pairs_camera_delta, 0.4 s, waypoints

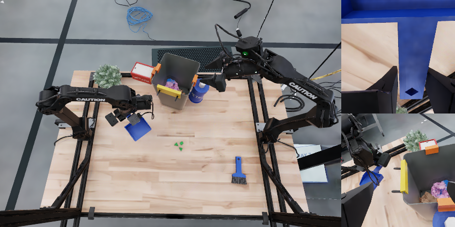R 134 -152 790, -86 4 51, 32 -73 60, 79. L -211 -3 979, -16 20 97, -78 58 -25, 24. Camera 1031, 0 -40 -92

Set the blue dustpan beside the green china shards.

R: position x=+0 y=+0 z=+0 grip=+1 | L: position x=+95 y=+47 z=+47 rotation rx=+0.3 ry=-6.6 rz=-14.5 grip=-24
